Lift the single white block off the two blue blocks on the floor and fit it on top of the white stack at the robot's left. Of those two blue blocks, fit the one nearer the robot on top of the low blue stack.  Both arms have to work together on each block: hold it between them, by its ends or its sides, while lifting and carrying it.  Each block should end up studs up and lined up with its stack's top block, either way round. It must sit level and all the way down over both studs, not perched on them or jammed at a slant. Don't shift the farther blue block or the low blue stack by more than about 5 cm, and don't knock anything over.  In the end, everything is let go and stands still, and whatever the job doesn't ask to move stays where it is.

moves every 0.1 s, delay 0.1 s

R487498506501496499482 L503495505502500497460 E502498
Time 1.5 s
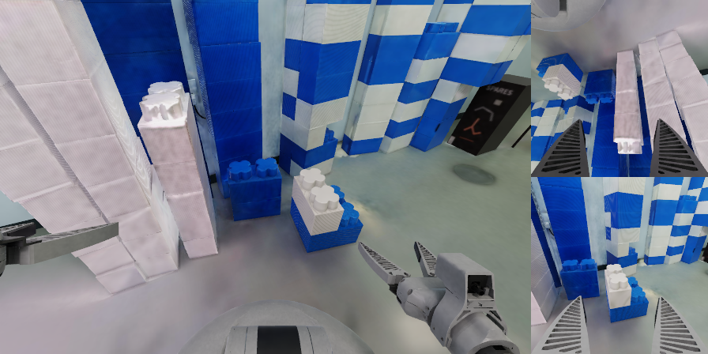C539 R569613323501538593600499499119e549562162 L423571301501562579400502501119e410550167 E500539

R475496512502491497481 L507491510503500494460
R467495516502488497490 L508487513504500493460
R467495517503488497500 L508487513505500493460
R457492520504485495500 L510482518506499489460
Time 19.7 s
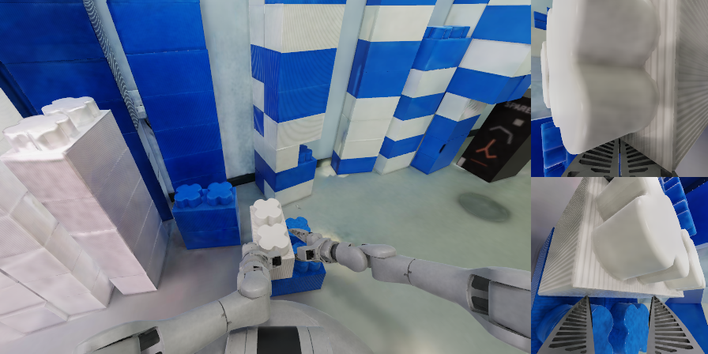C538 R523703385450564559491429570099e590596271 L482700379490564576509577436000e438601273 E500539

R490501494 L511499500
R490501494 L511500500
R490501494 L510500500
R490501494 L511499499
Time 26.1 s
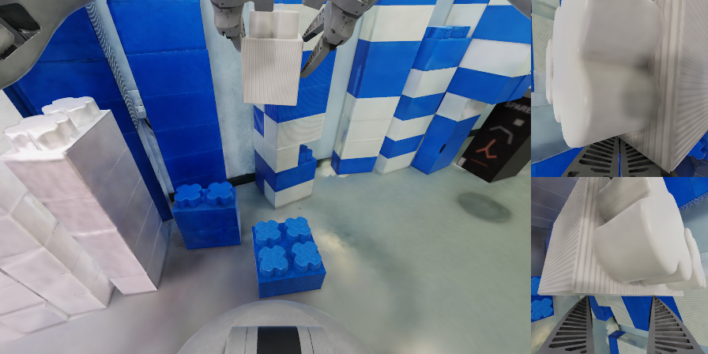C538 R523531419466565568509430571099e595523309 L482527423507564576497576436000e419496304 E500539

R488494495501496500500 L508498496
R488498495500497500500 L508501496
R489499495 L509501496
R489499495500497500500 L509501496
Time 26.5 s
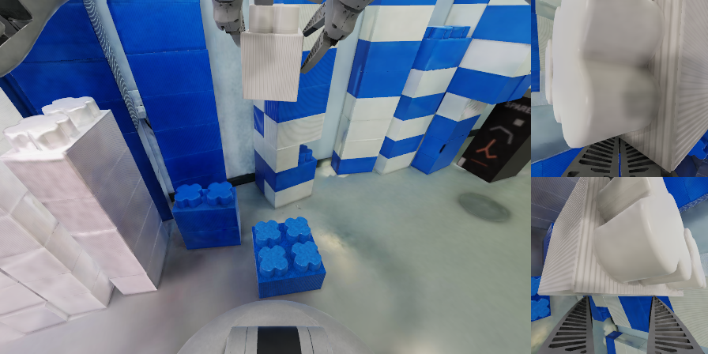C538 R523529419466564569508429570099e595522309 L482525423508564577497577436000e419494303 E500539

R489499495500497500500 L509502496
R489499495500497500500 L509502496
R489499495500497500500 L509502496
R489499495500497500500 L509502496
R489499495500497500500 L509502496
R489499495500497500500 L509502496
R489499495500497500500 L509502496
R489499495500497500500 L509502496 B500503502
R489499495500497500500 L509502496 B498508504
R489499495500497500500 L509502496 B497512506
R489499495500497500500 L509502496 B496517508
R489499495500497500500 L509502496 B494519508
R489499495500497500500 L509502496 B493521508
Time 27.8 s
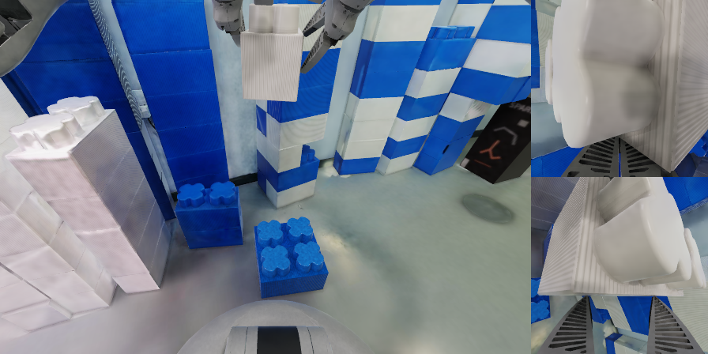C538 R523529419466564569508429570099e595522308 L482525423508564577497577436000e420494303 E500539

R489499495500497500500 L509502496 B492521508
R489499495500497500500 L509502496 B492522508
R489499495500497500500 L509502496 B492522508
R489499495500497500500 L509502496 B492522509
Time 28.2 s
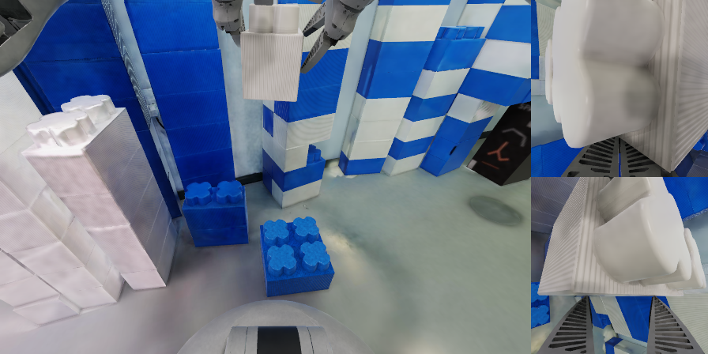C538 R523529419466564569508429570099e595522308 L482525423508564577497577436000e420494303 E500539

R489499495500497500500 L509502496 B492522509
R489499495500497500500 L509502496 B493521508
R489499495500497500500 L509502496 B493521508
R489499495500497500500 L509502496 B493521508
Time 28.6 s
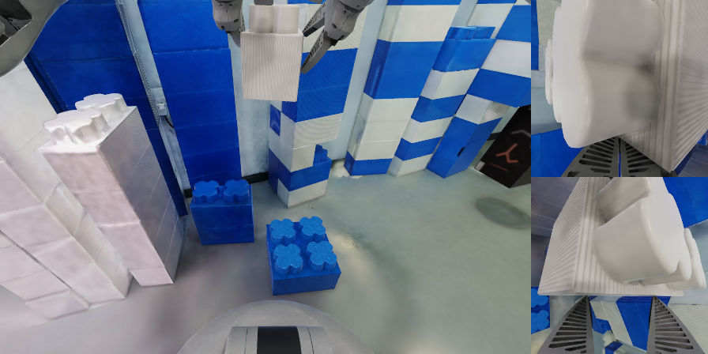C538 R523529419466564569508429570099e595522308 L482525423508564577497577436000e420494303 E500539

R489499495500497500500 L509501496 B492521508
R489499495500497500500 L509502496 B492522508
R489499495500497500500 L509502496 B492522508
R489499495500497500500 L509502496 B492522508
